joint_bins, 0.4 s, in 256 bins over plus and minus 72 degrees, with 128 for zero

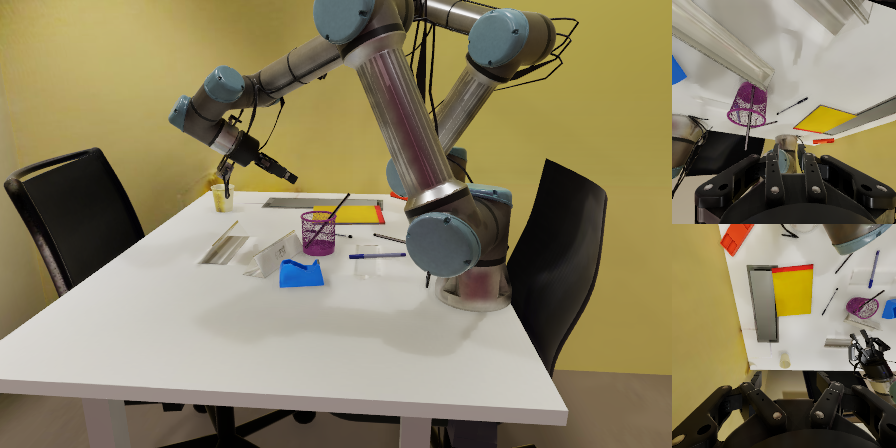R joints 45 -126 111 -96 -70 -42, 377 -322 412, 48 -1 -88, 0 100 -1, 87. L joints 61 -63 86 -74 -134 -220, 421 -35 176, -74 -38 -56, 45 -89 1, 34. Camera 196 1219 443, 8 -95 -30, -100 -8 0

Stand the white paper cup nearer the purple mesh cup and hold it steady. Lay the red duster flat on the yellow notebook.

105 116 143 137 125 120 226 128 143 116 98 115 93 255
